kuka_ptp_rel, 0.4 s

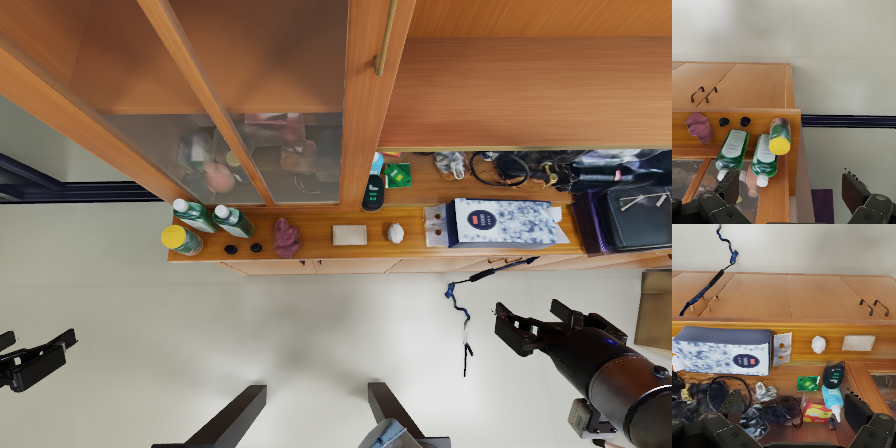R joints 43 -122 111 -101 -69 -42, 405 -399 412, 49 1 -87, -1 100 0, 88. L joints 72 -126 111 -103 -83 -15, 376 359 421, 45 -1 -89, 1 100 -1, 88. Camera 405 -87 926, 27 -1 -96, -2 -100 1

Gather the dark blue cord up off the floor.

R: PTP_REL {A1 -7.15, A2 13.84, A3 3.90, A4 -16.94, A5 5.06, A6 -4.49}
